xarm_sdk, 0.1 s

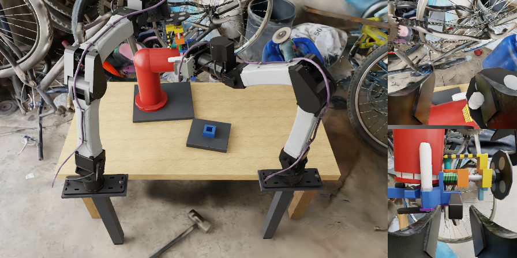R 389 -12 724, 74 65 -18, 15 9 98, 43. L 527 107 799, 94 -24 -26, -19 -96 19, 61. Camera -578 26 1402, 66 -3 -75, -4 -100 0
right.set_servo_cartesian([389.5, -12.0, 724.4, 100.1, -1.8, 131.3])
right.set_gripper_position(418)
left.set_servo_cartesian([526.8, 107.0, 799.2, 143.7, -71.5, 23.4])
left.set_gripper_position(595)

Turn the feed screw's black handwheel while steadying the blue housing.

right.set_servo_cartesian([399.9, -4.1, 722.6, 99.8, -1.7, 131.2])
right.set_gripper_position(411)
left.set_servo_cartesian([526.4, 121.5, 797.2, 150.3, -71.8, 19.2])
left.set_gripper_position(589)
